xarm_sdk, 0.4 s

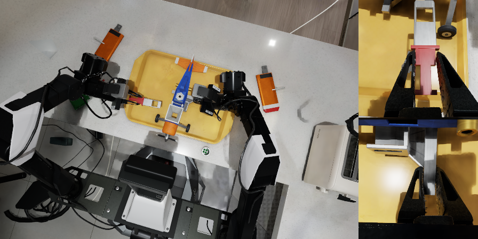R 432 -56 29, 1 64 -77, 100 -2 -1, 13. L 356 147 91, 8 -81 -58, -99 -10 0, 21. Camera 275 -35 810, 8 3 -100, 29 -96 -1
right.set_servo_cartesian([431.7, -56.0, 29.2, -179.5, -39.5, 88.2])
right.set_gripper_position(108)
left.set_servo_cartesian([356.0, 147.2, 91.0, 179.7, -54.8, -83.8])
left.set_gripper_position(181)

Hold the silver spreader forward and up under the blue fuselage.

right.set_servo_cartesian([424.4, -33.9, 37.8, -180.5, -40.1, 89.4])
right.set_gripper_position(0)
left.set_servo_cartesian([345.3, 121.4, 53.5, 179.6, -57.9, -90.2])
left.set_gripper_position(0)
